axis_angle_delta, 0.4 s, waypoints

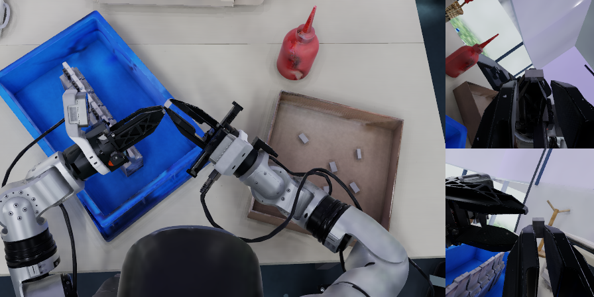R 302 18 187, 47 79 39, 70 -60 38, 8. L 295 41 185, 51 -83 22, -55 -12 83, 29. Camera -1 0 861, 34 -6 -94, -1 -100 6

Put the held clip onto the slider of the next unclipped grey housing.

right position: 0.0 0.0 0.1; rotation: 0.94 0.10 0.33 0.2; gripper: 0.0
left position: 0.2 -0.6 0.4; rotation: -0.69 -0.28 -0.67 0.4; gripper: 3.0
